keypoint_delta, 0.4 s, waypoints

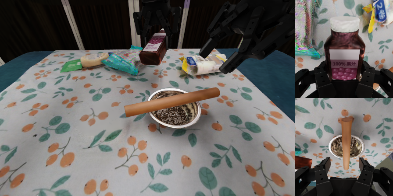R 138 110 235, -52 84 -13, 27 2 -96, 58. L 30 141 396, 7 98 -19, 91 -14 -38, 58. Camera 270, 0 68 73, 100 1 0

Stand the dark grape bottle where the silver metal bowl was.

R514491506504502496504498496 L405500403534484545624485537
